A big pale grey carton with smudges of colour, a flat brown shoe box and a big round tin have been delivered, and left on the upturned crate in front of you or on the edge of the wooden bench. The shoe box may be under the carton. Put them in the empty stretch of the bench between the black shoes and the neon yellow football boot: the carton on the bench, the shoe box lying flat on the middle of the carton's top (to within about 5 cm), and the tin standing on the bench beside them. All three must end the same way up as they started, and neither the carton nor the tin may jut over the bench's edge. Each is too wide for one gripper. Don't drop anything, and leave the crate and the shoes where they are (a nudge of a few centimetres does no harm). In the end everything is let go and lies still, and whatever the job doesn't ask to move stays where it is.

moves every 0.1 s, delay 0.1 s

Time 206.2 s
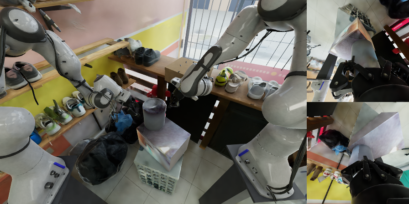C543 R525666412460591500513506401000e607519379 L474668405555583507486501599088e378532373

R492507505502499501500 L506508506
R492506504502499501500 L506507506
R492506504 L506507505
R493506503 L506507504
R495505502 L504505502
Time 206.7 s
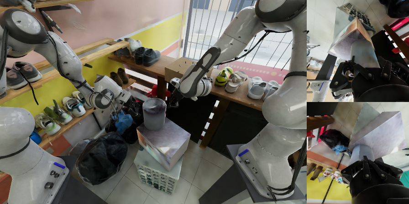C543 R524666413459591501513507401000e606520380 L474669406555583508486499599088e379534373

R498503502 L502503502
hold
hold
L498499500
R501498499 L499498499
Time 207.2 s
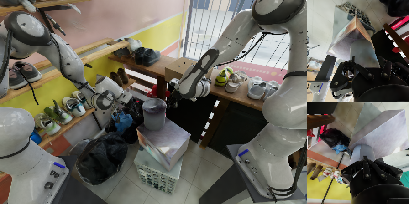C543 R523668413459591501514508401000e606522381 L476671407556583509487498599088e380535374

R501498499 L499498499
R501498499 L499498499
R501498499 L499498499
R501498499 L499498499
R501498499 L499498499
R501498499 L499498499
R497498498 L505498500
R493497497500500501500 L510497500
R490497497 L514497501
R489497497 L516497502
R489498497 L516497503
R491498499 L512498502
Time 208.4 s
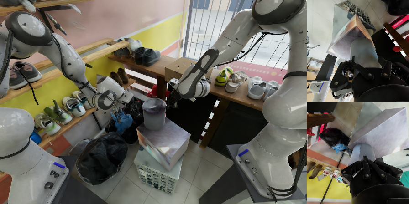C543 R522667413458591501514508401000e605522381 L478670407556582509488498599088e382535374

R491498499500501501500 L511499502
R489498499 L510499503499498500500
R487498499 L511499503
R487498498 L510499503
R487498498 L508500502
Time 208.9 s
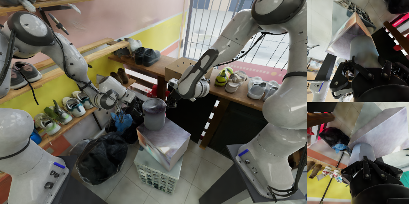C543 R521667412458591501515508401000e605522381 L481670407556582509488497599088e384535374

R487498498 L507500501
R487498498 L507500501
R487498498 L507500501
R487498499 L507500501
R488498499 L507500500
R487498498 L506500500
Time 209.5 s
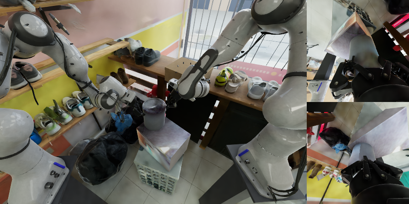C543 R521667412458591502515509402000e604522380 L482669408556582509486498599088e385535374

R487498498 L506500499
R487498498 L505500498
R487498498 L504500497
R487498498 L504500497
R487498498 L504500497
R487498498 L504500497
R487498498 L504500497
R487498498 L504500497
R487498498 L504500497
R487498498 L504500497
R480495496500500503500 L515495498500501498500
R472492494500500504500 L526491498500501497500
R460487492500499506500 L537484499501501495500
R449482489500499508500 L548477501502501493500
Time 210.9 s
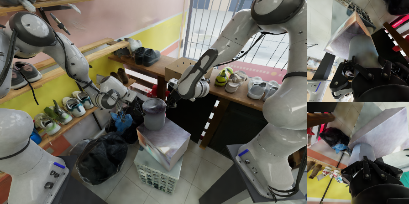C543 R521667412458591502515509401000e604522380 L482670408556582510485498599088e386535374

R447478491501499509500 L549471503503501492500
R445474493502499509500 L551465505504501491500
R443470495503499509500 L553460506505501490500
R441466497504499510500 L554454508506501489500
R441462496503499510500 L554450507506501489500
